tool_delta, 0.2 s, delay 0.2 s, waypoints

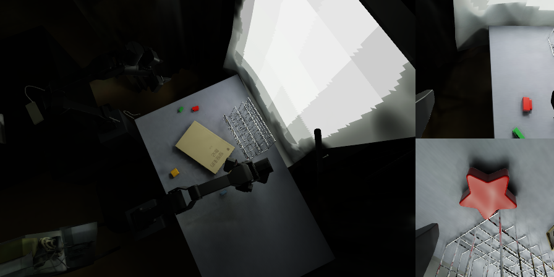R 169 1112 173, 17 94 31, -95 7 31, 86. L -185 913 545, 70 64 32, 41 0 -91, 86. Camera 1193, -1 96 27, 100 1 0

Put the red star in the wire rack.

R503497518497501518500 L501500500500500500500
